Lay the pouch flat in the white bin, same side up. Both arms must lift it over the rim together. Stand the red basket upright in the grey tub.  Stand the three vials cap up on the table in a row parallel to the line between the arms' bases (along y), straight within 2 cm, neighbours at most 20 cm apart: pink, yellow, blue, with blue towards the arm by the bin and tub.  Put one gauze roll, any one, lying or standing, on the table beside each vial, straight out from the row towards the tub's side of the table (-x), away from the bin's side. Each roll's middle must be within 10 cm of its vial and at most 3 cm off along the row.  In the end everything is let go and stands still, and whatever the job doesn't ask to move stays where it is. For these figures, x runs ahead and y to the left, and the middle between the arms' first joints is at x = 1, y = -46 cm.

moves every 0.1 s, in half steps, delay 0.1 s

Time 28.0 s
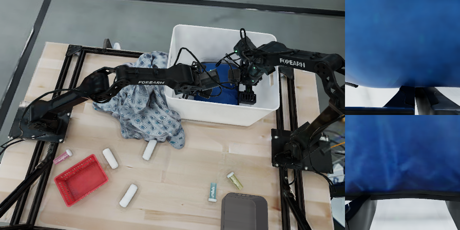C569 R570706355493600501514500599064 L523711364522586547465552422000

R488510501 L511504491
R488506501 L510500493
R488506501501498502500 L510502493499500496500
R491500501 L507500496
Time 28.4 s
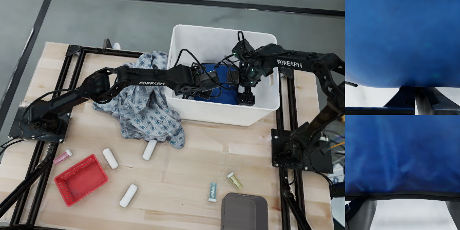C569 R570709355495600501514499599064 L523712364521586547466551421000

R496498501 L506498494
R504498499 L497500495
R512498497 L489500498
R515496497 L489498498
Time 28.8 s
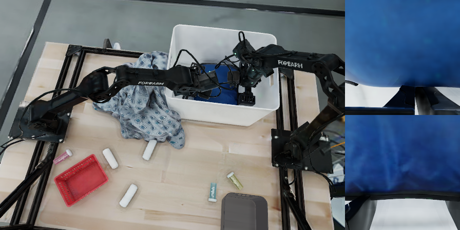C569 R570709355493600502513499599064 L523712364524585547468552421000

R516494499 L487494499
R509484499499500503500 L497484499502504499500
R499478498499500506500 L506478498503506498500
R496474501 L512472497503506498500
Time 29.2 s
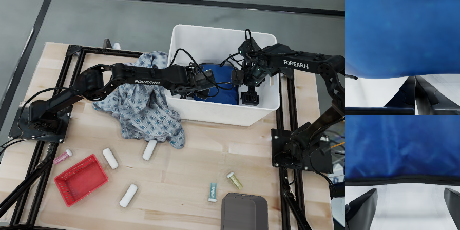C569 R572706354490600502512499599064 L522710363526585546467552422000

R496476501501500504500 L513472498502504496500
R493476500 L511472498502504496500
R490474499501500504500 L506474498503504498500
R493472500499500506500 L504470499504504495500
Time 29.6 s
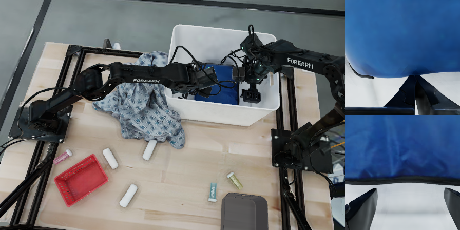C569 R571701355487599502512499599064 L524705363529584547465554424000

R496470501500500507500 L502468499504504495500
R499470498 L502470499502504496500
R497470499501500504500 L502470499502504496500
R497470499502500506500 L500470500504504495500
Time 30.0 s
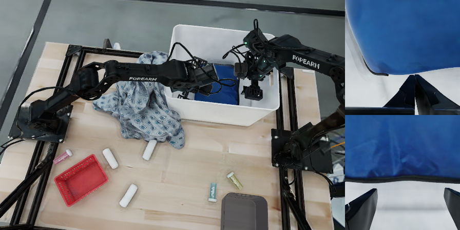C569 R570696355484599502513500599064 L525699363533582547465557426000

R498472501502500506500 L501472497504504495500
R500472500501500504500 L502470499503502493500
R499472498499500506500 L502472499501502494500
R499470498500500507500 L500470500501502494500
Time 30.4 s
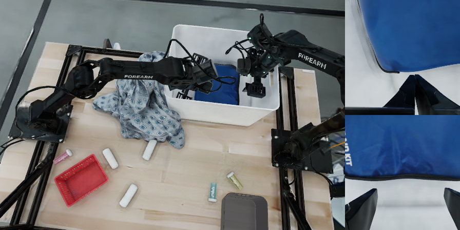C569 R570690355480598503513500599064 L525694363537580548465560428000

R500470500502498506500 L500470500503502493500
R500470500501500504500 L502468499503502493500
R500472500501500504500 L502470499503502493500
R499472498502500506500 L502470499503502493500
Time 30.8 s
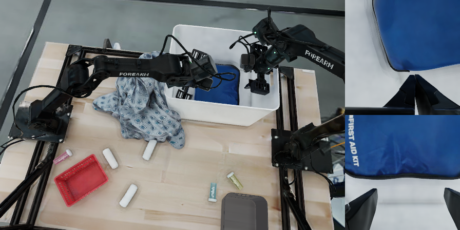C569 R570684355476597503512500599064 L525688363541577549467562429000

R499470498500500507500 L502470499503502493500
R500468500500500507500 L500470500503502493500
R500470500 L500468500502500492500
R502472499501500504500 L502468499502500492500
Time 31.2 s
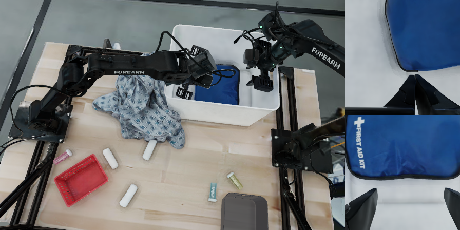C569 R570678355472596504513500599064 L525682363545574550470565430000

R499472498502500506500 L502474499501502494500
R500472500502500506500 L499472498500500493500
R500470500500500507500 L499472498502500492500
R502470499500500507500 L501470497502500492500
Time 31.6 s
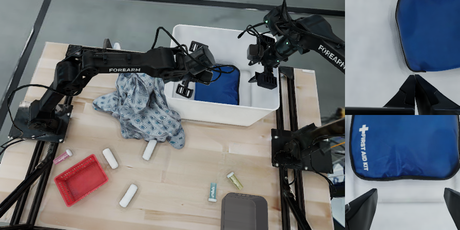C569 R570672355469595505513500599064 L525676363548572550473567431000

R502470499502500506500 L502470499502500492500
R499470498501498504500 L502468499502500492500
R500470500501498504500 L502472499502500492500
R502472499501500504500 L499472498500498493521
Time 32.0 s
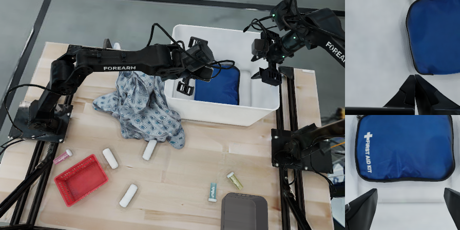C569 R570666355465593505513500599064 L526670363553568551477569432000

R500472500501500504500 L498470501500498493521
R500470500502500506500 L500468500499500491515
R500470500 L502468499500500493500
R500472500501500504500 L502470499500500493500
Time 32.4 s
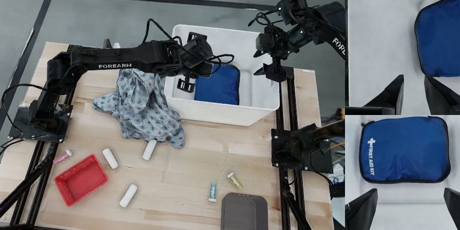C569 R570660355461592506513499599064 L526664363555565552481571432020

R499472498 L502472499500500493500
R500480500 L502482499499500496516
R500486500 L500492500499500498516
R500490500 L500498500500500500509
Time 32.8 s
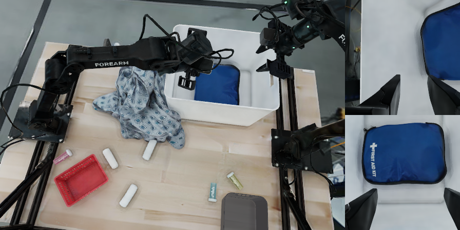C569 R570655355460591506513499599064 L526660363558563552484571432030

R500490500 L499500498
R500492500499500503500 L501498497
R500492500
R500490500
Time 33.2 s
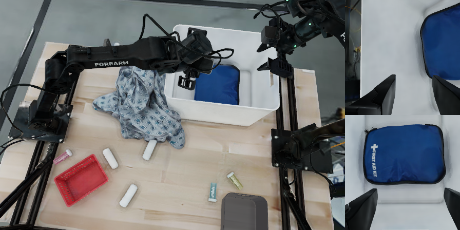C569 R570654355459591506513499599064 L526660363558563552484571431035

R500490500
R500492500 L500498500
R500492500
R500492500
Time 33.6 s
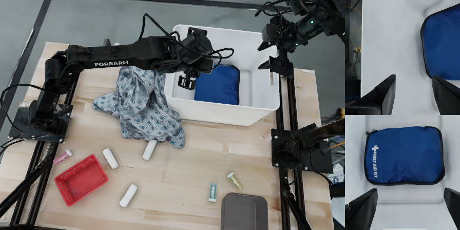C569 R570652355459591506513499599064 L526659363558563552484571432035

R500490500
R498494501
hold
hold
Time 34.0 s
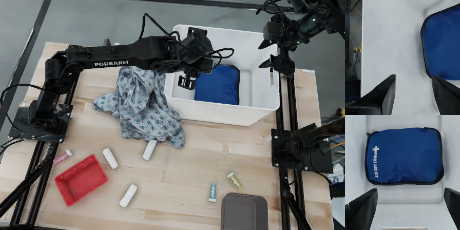C569 R570650355459591506513499599064 L526659363558563552484571432035

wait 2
L499486467503508501500
L493460385508532509500
L473430290518560519500
L439408235524582525500
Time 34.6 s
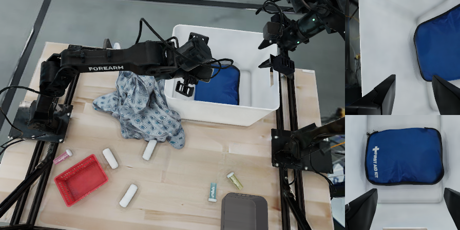C569 R570650355459591506513499599064 L525654349562564546472573437035

L406410240527586523500
L395424291526574517500
L420454373517548511500
L465484451506520506500
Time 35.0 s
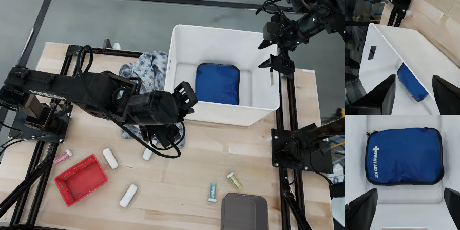C569 R570650355459591506513500599064 L509637302571568519437574476035

L493500493
hold
hold
hold
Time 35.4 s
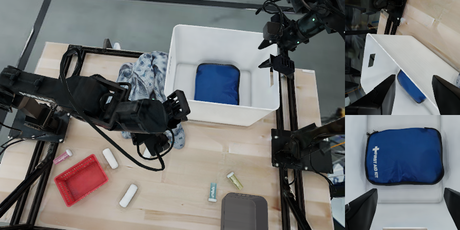C569 R570650355459591506513500599064 L506636299571568517435573480035

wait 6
L498508489502502503500
L489534462507508510500
L471568423513516523500
L448602393521526534500
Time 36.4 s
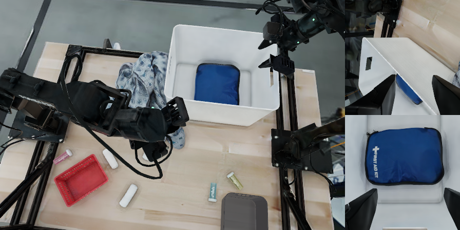C569 R570650355459591506513500599064 L504639294568571516431570484035

L421624375529534540500
L392636367538540542500
L367638372546544544500
L345634390552550542500
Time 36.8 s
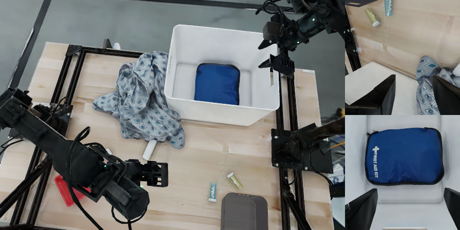C569 R570650355459591506513500599064 L486663269551584519414548517035

L334622416557552539500
L330606443560552532500
L336586467562552524500
L355568488559550516500
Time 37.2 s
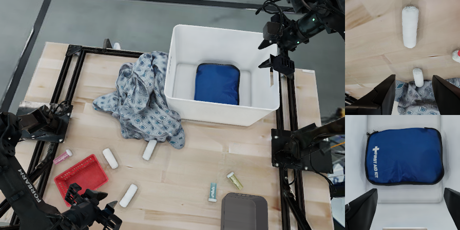C569 R570650355459591506513500599064 L453685253540584536421511560035

L379552502553544511500
L405534508543538507500
L431522512534528504500
L462512508520518501500
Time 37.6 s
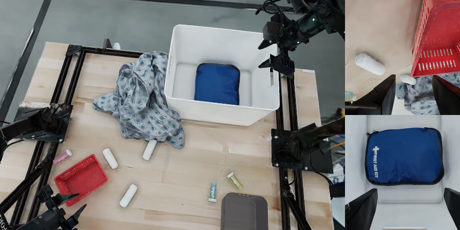C569 R570650355459591506513500599064 L430694253547573550443482580035

L486504504509506499500
hold
hold
hold
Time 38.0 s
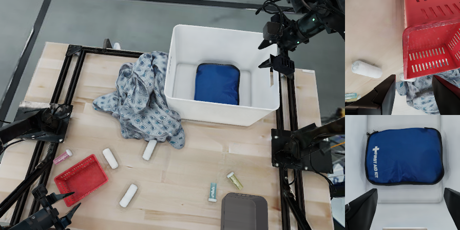C569 R570650355459591506513500599064 L427695254549570552447477581035

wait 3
L509506506500498500500
L516512513500494500500
L518516517500492500500
L517516518501492502500
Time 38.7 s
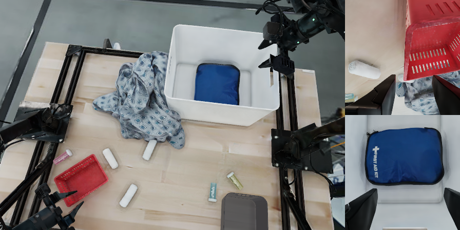C569 R570650355459591506513500599064 L429696255548570553444478580035

L517516515501492502496
L517514515500492500500
L514518514500494500500
L513520513
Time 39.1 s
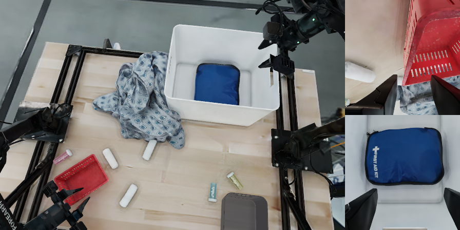C569 R570650355459591506513500599064 L432699258545570556440478577032

L511522512500498500500
L508524512
L507524510
L506522508
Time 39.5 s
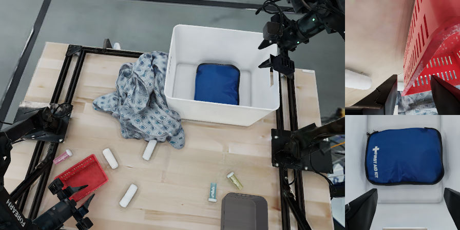C569 R570650355459591506513500599064 L434704260544570556439478576032

L504514507
L502508503
L501502502501500502483
L498502501501500502483
